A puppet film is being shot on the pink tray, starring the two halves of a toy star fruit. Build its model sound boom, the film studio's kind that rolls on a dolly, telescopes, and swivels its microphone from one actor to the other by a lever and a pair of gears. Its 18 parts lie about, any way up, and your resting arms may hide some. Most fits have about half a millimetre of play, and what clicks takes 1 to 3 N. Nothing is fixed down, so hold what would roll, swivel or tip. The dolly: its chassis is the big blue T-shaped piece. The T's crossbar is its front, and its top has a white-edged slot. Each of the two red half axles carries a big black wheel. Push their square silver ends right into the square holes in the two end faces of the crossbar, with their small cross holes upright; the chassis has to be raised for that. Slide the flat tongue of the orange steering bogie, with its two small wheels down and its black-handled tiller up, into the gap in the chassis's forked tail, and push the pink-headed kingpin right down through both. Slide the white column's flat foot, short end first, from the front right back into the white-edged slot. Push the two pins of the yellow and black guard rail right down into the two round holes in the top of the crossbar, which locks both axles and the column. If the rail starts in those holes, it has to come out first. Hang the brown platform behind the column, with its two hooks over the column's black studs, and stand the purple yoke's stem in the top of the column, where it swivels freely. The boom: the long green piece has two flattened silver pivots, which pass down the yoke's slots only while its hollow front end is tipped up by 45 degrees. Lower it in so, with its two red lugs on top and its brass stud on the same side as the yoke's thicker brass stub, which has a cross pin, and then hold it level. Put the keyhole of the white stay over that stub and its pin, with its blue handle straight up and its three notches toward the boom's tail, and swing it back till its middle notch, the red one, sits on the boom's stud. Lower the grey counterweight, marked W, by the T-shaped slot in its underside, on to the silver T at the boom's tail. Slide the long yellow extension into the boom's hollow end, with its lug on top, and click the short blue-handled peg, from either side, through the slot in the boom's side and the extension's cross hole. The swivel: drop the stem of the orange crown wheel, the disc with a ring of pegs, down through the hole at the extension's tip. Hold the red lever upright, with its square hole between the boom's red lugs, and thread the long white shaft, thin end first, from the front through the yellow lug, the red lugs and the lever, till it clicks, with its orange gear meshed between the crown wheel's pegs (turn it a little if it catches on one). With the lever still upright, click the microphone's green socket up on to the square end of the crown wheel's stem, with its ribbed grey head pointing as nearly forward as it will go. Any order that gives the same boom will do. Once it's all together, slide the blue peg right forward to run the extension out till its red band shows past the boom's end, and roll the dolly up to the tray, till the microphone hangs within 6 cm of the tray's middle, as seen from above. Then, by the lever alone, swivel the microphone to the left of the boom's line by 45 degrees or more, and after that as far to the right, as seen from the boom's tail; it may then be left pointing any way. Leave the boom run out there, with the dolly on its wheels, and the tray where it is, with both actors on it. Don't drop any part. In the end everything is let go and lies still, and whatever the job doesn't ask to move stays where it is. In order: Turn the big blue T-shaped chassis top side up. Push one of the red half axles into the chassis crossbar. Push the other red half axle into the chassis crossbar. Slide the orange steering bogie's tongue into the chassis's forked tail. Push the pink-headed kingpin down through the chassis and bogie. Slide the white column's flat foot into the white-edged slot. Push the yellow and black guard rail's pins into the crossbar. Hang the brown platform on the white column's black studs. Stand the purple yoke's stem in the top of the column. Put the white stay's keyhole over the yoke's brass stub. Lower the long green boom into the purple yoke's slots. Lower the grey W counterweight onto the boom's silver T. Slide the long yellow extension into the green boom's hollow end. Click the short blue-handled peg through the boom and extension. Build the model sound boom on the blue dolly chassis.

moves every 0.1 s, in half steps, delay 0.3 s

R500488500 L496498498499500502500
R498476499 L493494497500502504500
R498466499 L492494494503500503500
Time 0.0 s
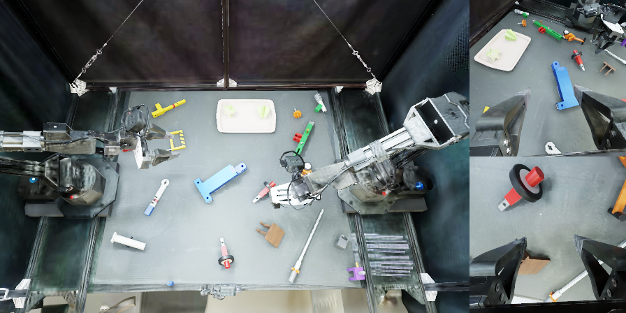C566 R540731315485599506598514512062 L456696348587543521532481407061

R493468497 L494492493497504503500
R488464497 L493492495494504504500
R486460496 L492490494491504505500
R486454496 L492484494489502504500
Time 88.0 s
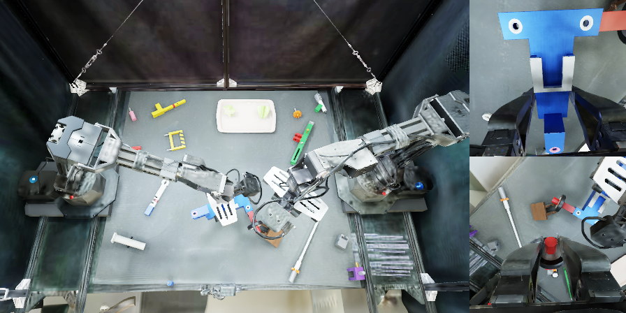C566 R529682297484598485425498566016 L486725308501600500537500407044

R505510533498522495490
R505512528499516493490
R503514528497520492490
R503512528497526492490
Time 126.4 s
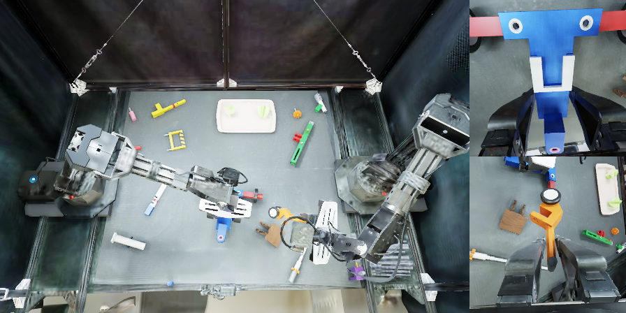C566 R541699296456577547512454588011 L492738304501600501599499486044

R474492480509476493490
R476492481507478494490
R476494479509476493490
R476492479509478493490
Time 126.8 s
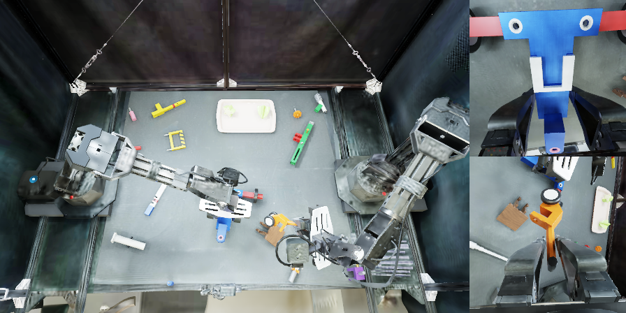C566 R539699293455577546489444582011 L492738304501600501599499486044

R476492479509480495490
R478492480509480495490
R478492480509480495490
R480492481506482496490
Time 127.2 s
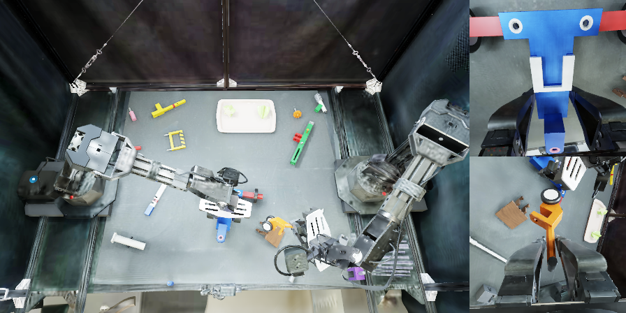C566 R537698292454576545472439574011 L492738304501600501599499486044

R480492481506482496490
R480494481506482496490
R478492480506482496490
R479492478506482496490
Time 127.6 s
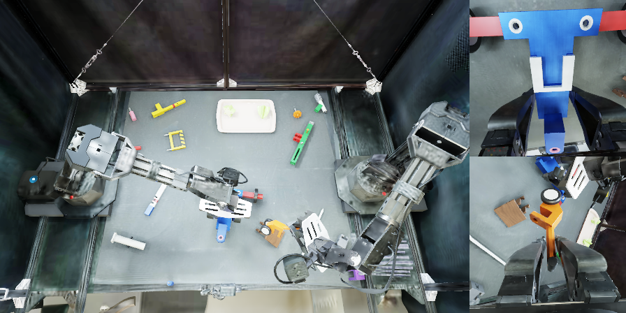C566 R535698290453576545461436566011 L492738304501600501599499486044

R479492478506480496490
R478494480507482494490
R478492480507480494490
R480492481506482496490
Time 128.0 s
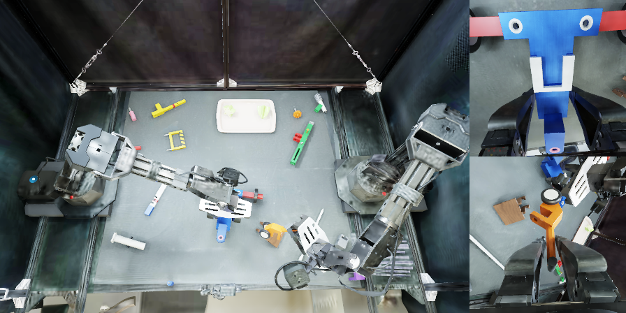C566 R534698289452576544450435557011 L492738304501600501599499486044

R481494483503488499490
R485494485
R486494487
R486494487496500505490
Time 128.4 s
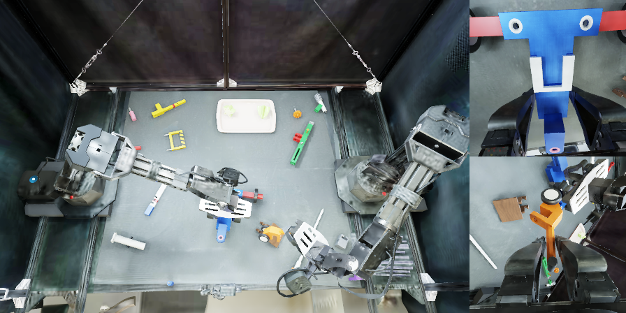C566 R533697288451576544440435547011 L492738304501600501599499486044

R488494488496500505490
R488494488496500505490
R491496492
R495498496
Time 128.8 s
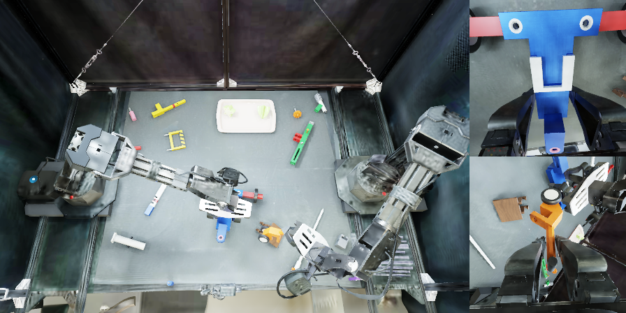C566 R532697287451575544439435545011 L492738304501600501599499486044

R497498497
hold
hold
R494498493508486492490
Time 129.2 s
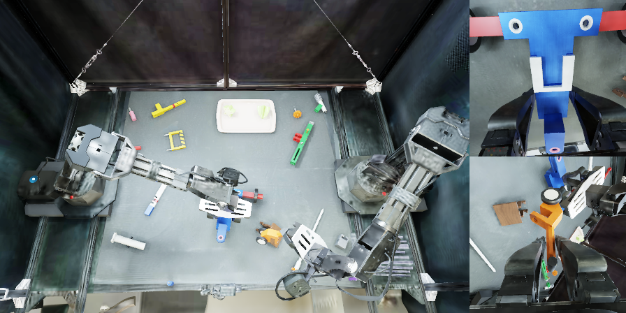C566 R531697286450575543441434546011 L492738304501600501599499486044

R488498488516474487490
R486498487522466484490
R484498487522464484490
R485498485522464484490
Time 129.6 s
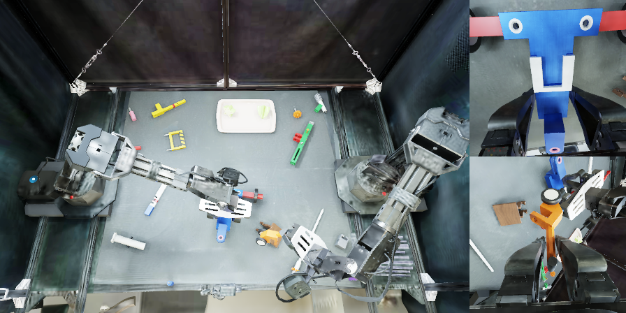C566 R530697285450575542437434542011 L492738304501600501599499486044

R485498485522464484490
R485498485522464484490
R485496485522464484490
R485496485522464484490
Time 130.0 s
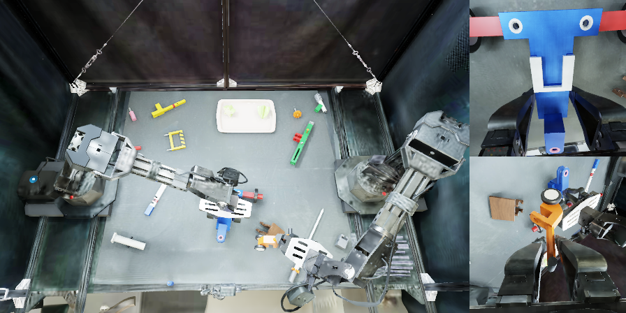C566 R528696283448575542425437520011 L492738304501600501599499486044

R486498487524464484490
R485496485524464484490
R485498485525464482490
R485496485525464482490
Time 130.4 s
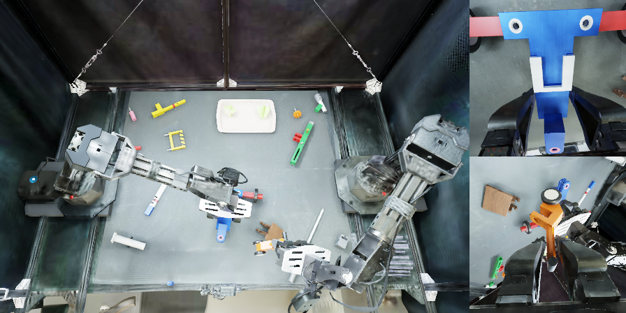C566 R525696280446574540417445490011 L492738304501600501599499486044

R484496487524464484490
R485498485524464484490
R485496485524464484490
R484498487524464484490
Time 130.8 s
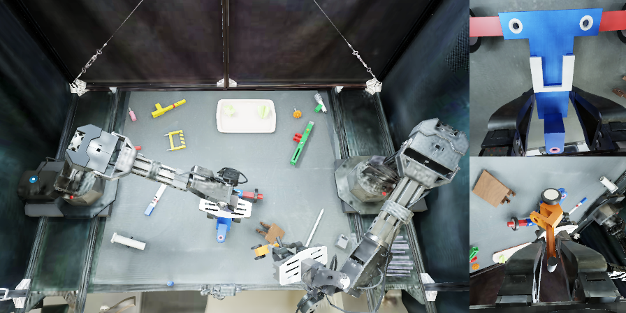C566 R522695277445574539417457463011 L492738304501600501599499486044

R485496485524464484490
R484496487524464484490
R486496487526464485490
R485496485526464485490
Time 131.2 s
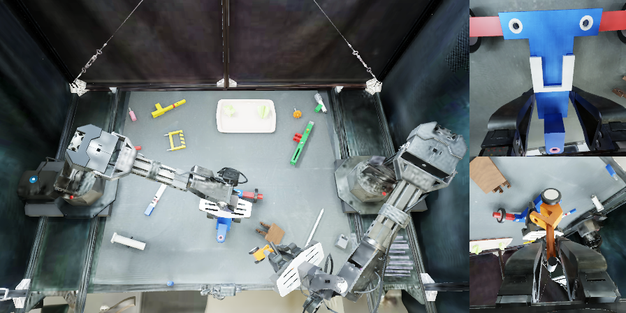C566 R519695274443573538425473440011 L492738304501600501599499486044

R485496485526464485490
R486496487526464485490
R484496487526464485490
R484496487528464486490
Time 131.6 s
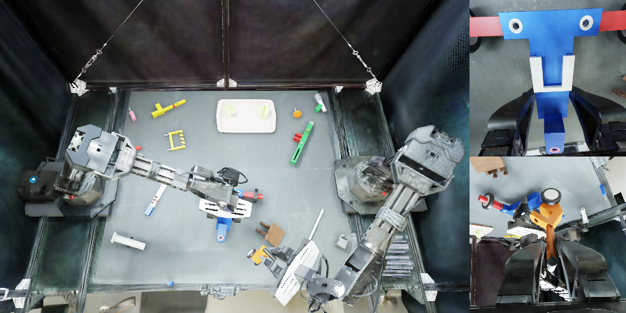C566 R517695272442572537437488423011 L492738304501600501599499486044

R484496487528464486490
R481496483526466485490
R477498482525468487490
R483498488517480490490
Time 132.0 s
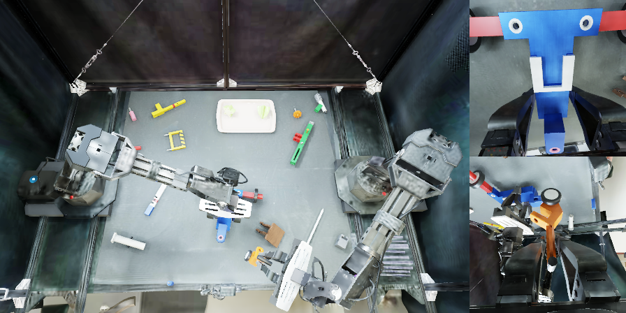C566 R514694269440572535458509410011 L492738304501600501599499486044

R484500487509488495490
R479500484505492498490
R474502484505492498490
R474504484506492496490
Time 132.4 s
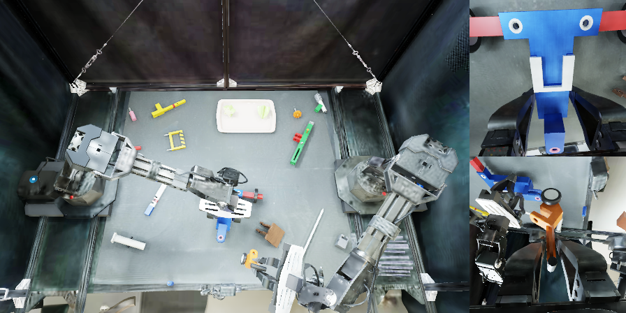C566 R511694266439571534473522406011 L492738304501600501599499486044

R473502482505492498490
R475502483505492498490
R476506485505494498490
R476512490508494497490
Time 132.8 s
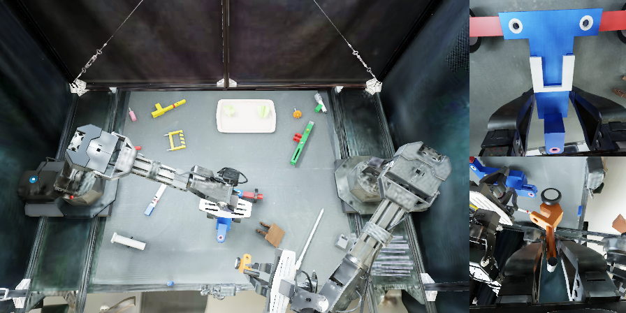C566 R507695263438571534477525406011 L492738304501600501599499486044

R475514492509494495490
R475514493509492495490
R476512494506494496490
R481516498509494495490
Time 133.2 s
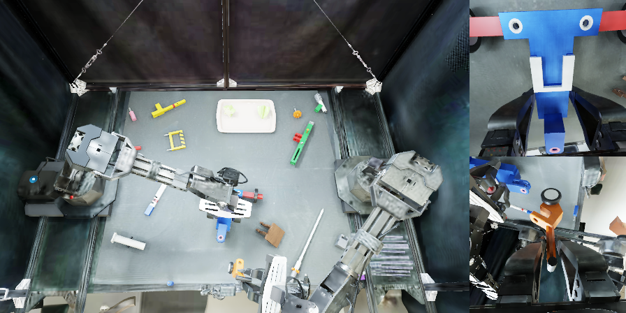C566 R501697260438571534481528406011 L492738304501600501599499486044

R484518502509494493490
R485522504511494494490
R483520504509494493490
R483522504512494492490
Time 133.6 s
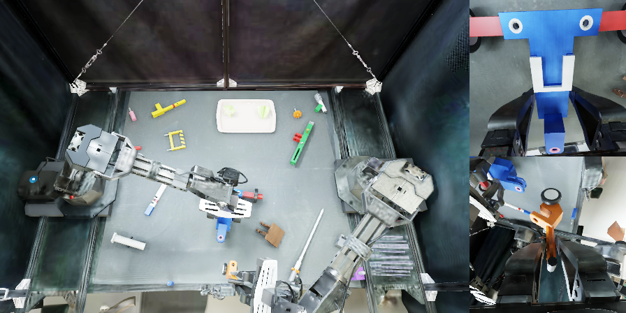C566 R497701259439571536484533407011 L492738304501600501599499486044

R488514503509494495490
R492516508509494495490
R492518509509494493490
R491522511510492491490
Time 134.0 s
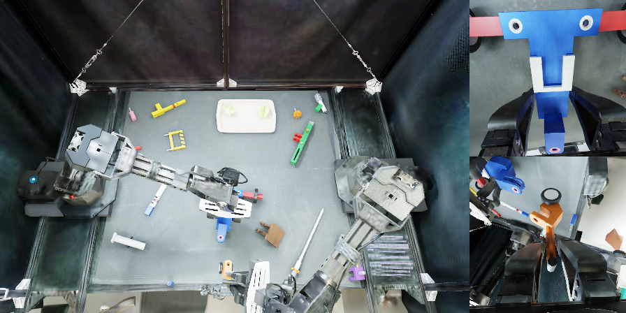C566 R494706260441571538488539409011 L492738304501600501599499486044

R490524513511494490490
R491524511511494490490
R492526514513494490490
R493520510509494493490
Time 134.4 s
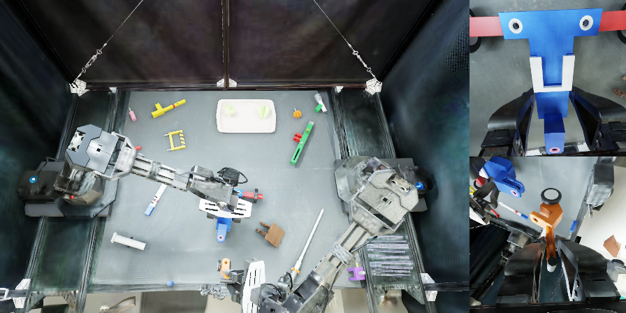C566 R493710261442571540492544410011 L492738304501600501599499486044

R493518510509494493490
R493514512509494493490
R492514514509494493490
R493512512507496494490
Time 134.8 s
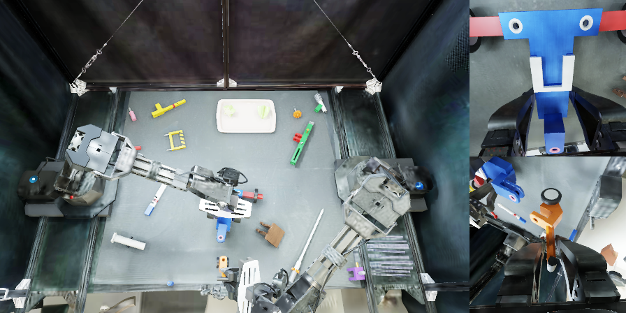C566 R491716263444571543496549413011 L492738304501600501599499486044

R493512510507496494490
R496510509507496494490
R497508507507494494490
R496506509506496496490
